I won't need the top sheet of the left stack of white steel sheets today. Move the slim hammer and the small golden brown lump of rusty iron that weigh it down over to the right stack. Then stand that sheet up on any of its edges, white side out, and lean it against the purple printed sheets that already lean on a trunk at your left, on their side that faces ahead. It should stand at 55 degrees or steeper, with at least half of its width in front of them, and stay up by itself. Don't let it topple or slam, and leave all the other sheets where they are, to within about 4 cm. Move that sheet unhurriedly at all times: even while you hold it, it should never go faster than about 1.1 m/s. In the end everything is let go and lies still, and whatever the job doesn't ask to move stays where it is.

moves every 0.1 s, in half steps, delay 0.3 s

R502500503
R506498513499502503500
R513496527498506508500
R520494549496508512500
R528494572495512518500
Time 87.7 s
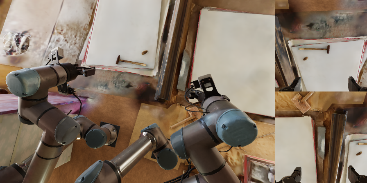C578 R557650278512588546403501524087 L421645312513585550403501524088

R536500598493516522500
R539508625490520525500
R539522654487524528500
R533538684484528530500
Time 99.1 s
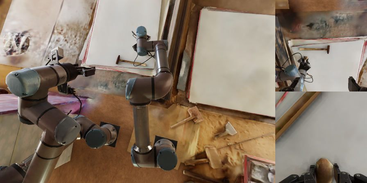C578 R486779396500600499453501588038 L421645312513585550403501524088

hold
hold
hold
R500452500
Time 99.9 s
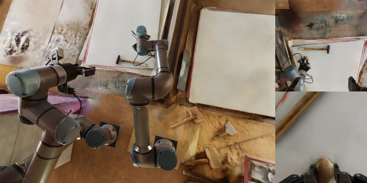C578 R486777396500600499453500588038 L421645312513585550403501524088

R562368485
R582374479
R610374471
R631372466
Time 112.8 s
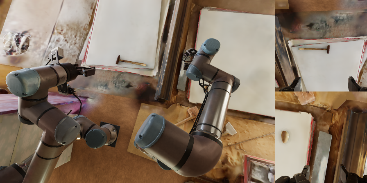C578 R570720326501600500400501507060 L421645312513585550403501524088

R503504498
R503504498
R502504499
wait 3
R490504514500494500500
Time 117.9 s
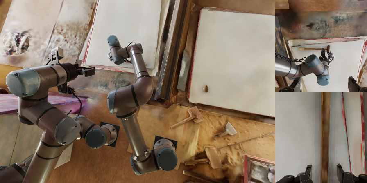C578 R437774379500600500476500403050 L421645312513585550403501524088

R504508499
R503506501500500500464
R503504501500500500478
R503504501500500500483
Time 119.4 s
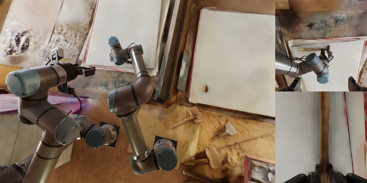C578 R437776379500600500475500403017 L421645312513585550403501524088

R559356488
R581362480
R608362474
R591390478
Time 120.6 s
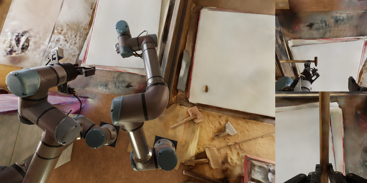C578 R464733372500600500475500403017 L421645312513585550403501524088

R613400471
R619396470
R631386466
R607406473
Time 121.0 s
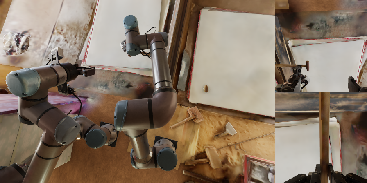C578 R478722369500600500475500403017 L421645312513585550403501524088

R575432479
R543458486
R522476493
R509484496
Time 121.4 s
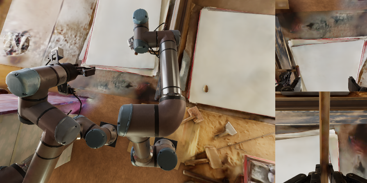C578 R492710366500600500475500403017 L421645312513585550403501524088

R505488497
R502490499
R500494500
hold
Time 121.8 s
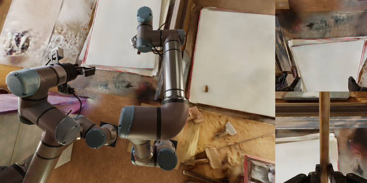C578 R496707365500600500475500403017 L421645312513585550403501524088

hold
hold
hold
R514508507500504500490
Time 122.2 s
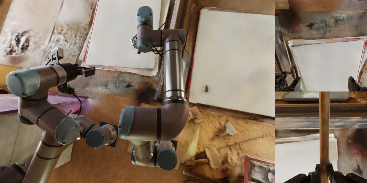C578 R496706364500600500475500403017 L421645312513585550403501524088

R561526524500520500490
R635556545500542500490
R728594563500568500490
R704586555500560500490
R775612553500580500490
R713588537500560500490
R792620525498582501490
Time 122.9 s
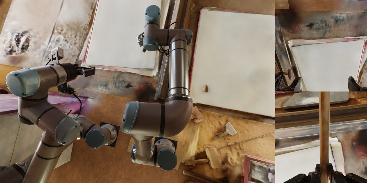C578 R510711369500600500461500408017 L421645312513585550403501524088

R730596514498564501490
R814630497498588501490
R747604490500568500490
R687580489500552500490
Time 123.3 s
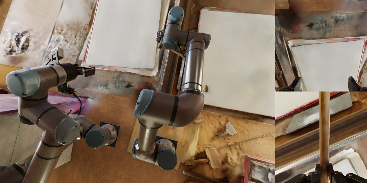C578 R539723374500600500436500423017 L421645312513585550403501524088

R755610461500572500490
R700588466500556500490
R797630427500584500490
R737606435500568500490
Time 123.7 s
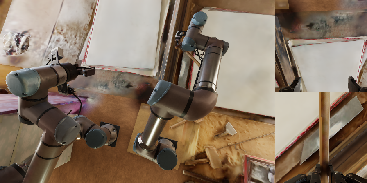C578 R569735374500600500417500445017 L421645312513585550403501524088

R678582447500552500490
R732610409500568500490
R680588427498552501490
R750622378498576501490
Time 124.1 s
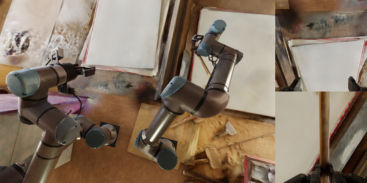C578 R598747368500600500404500471017 L421645312513585550403501524088

R697598399498560501490
R732620361500574500490
R674594390500556500490
R688604367500562500490
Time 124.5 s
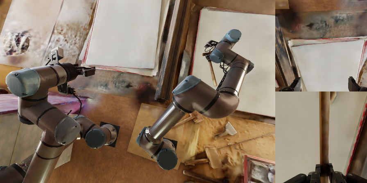C578 R623758358500600500400500495017 L421645312513585550403501524088

R677602364500560500490
R648588379500552500490
R608566410500538500490
R565544443500524500490
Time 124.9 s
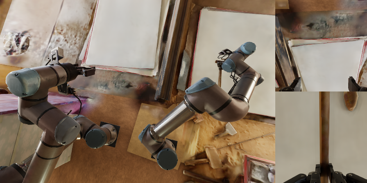C578 R647770344500600500402500522017 L421645312513585550403501524088

R534526468500512500490
R516516485500506500490
R506510491
R504508495
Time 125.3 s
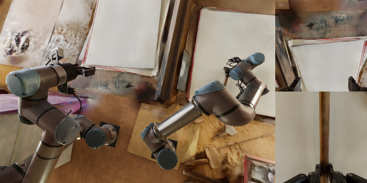C578 R661778332500600500408500539017 L421645312513585550403501524088

R501506497
R499506498
hold
hold
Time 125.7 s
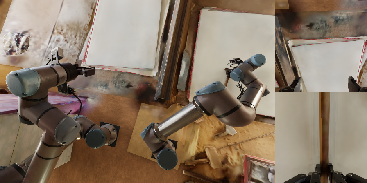C578 R663779331501600500408501540017 L421645312513585550403501524088

hold
hold
R498510501
R498522501
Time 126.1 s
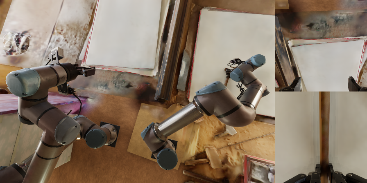C578 R663780330500600500409500540017 L421645312513585550403501524088

R498524501
R500520500500500500528
R500512500500500500528
R500508500500500500528
R498508501500500500528
R498504501499500503519
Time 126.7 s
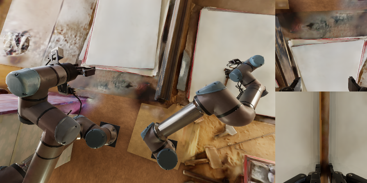C578 R663782330501600500409500540018 L421645312513585550403501524088

R498502501500500500505
hold
hold
hold
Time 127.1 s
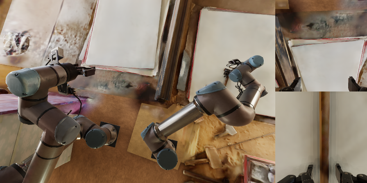C578 R663783330500600500409500540045 L421645312513585550403501524088

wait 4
R502448499
R502400499
R484354501
R467326500
R467360500
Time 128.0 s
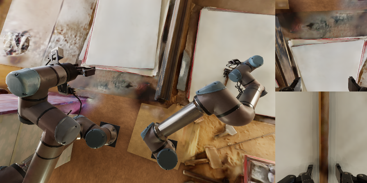C578 R663782331500600500409500540045 L421645312513585550403501524088

R441366501
R418370503
R390370503
R367368506
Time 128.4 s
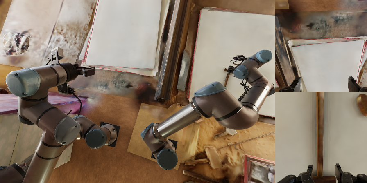C578 R660764331501600500409501540045 L421645312513585550403501524088

R392400504
R383400505
R378400504
R364390504
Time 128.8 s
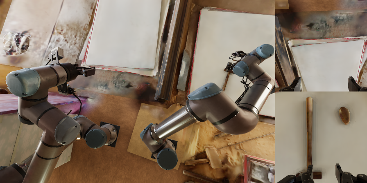C578 R649749331501600500409501540045 L421645312513585550403501524088

R390412503
R382408503
R378404504
R364392504
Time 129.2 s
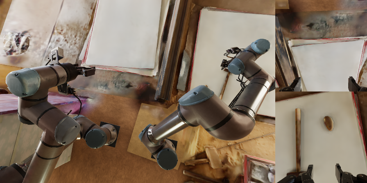C578 R634737332501600500409501540045 L421645312513585550403501524088

R390412503
R382408503
R378404504
R364394504
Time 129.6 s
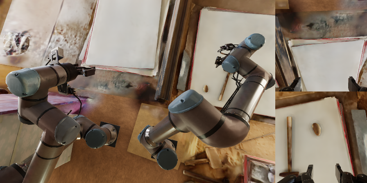C578 R620726333501600500409501540045 L421645312513585550403501524088

R350384505
R382408503
R380406503
R375402503
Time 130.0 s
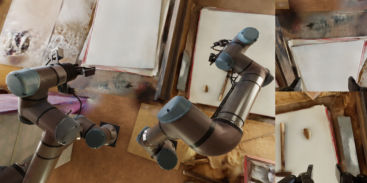C578 R605714333501600500409501540045 L421645312513585550403501524088

R401422503
R427442502
R459464503
R479480502
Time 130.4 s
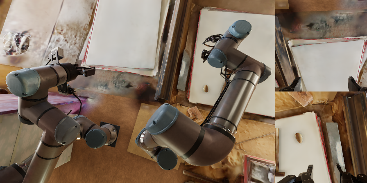C578 R590703334501600500409501540045 L421645312513585550403501524088

R493490500
hold
R507502500
R510506501
